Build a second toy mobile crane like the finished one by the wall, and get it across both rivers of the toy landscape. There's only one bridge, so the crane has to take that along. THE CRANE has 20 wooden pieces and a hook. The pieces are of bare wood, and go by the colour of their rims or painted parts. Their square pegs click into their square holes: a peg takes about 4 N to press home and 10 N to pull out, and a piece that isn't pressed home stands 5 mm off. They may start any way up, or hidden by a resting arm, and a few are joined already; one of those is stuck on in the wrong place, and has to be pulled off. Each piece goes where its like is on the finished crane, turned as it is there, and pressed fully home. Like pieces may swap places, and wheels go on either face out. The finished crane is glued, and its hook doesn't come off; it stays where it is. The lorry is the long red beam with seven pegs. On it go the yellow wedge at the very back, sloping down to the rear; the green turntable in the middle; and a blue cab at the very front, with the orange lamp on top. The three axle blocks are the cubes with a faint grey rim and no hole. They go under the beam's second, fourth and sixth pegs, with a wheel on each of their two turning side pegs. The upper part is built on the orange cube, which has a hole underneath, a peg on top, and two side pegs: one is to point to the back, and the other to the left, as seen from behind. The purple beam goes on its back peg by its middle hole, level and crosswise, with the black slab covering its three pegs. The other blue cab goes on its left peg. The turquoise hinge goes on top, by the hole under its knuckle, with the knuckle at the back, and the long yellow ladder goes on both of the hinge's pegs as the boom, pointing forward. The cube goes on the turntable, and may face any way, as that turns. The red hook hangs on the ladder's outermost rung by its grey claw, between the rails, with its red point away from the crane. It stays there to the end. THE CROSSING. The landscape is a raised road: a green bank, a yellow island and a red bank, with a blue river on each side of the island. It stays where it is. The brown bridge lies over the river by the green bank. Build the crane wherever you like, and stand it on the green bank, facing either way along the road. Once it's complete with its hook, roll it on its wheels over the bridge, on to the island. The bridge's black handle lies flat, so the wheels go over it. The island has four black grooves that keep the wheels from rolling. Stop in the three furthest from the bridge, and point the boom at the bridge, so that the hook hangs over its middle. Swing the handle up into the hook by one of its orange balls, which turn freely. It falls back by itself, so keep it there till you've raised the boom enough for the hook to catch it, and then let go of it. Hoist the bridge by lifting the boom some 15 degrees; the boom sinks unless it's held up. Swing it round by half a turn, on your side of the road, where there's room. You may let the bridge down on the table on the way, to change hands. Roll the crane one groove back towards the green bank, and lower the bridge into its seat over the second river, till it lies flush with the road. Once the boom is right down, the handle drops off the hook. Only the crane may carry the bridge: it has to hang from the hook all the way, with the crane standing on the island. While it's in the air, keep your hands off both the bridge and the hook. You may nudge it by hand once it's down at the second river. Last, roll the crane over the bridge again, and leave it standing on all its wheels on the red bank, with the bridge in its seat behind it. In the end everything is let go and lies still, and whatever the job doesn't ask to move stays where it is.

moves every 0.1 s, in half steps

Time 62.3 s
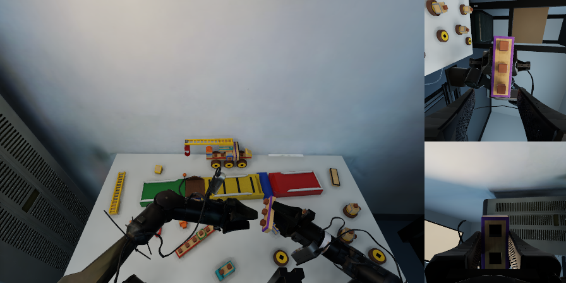C547 R535643314417476551475597504031 L523642305597526496526403500052

R501504510 L499490496
R501504510 L499490496
R500504508 L499490496
R501504510 L500490497
R501504510 L500492497
R501504510 L500492497
R500504508 L500492497
R500504508 L500492497
R500504508 L500492497
R501504510 L500492497
R501504510 L500494497
R501504510 L500496497
